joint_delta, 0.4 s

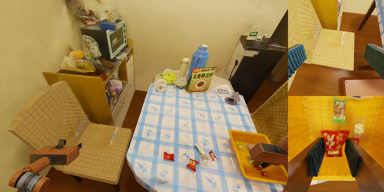R joints 112 -72 -54 -93 1 121 -29, 342 -581 71, 1 0 -100, -17 -98 0, 30. L joints -68 -85 109 -138 17 71 -17, 409 380 127, 73 -1 -68, -1 -100 0, 88. Torso joints 196. Base. Camera 60 2 791, 74 0 -67, 0 -100 0

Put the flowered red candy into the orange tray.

R487490502527500459500493 B500500500
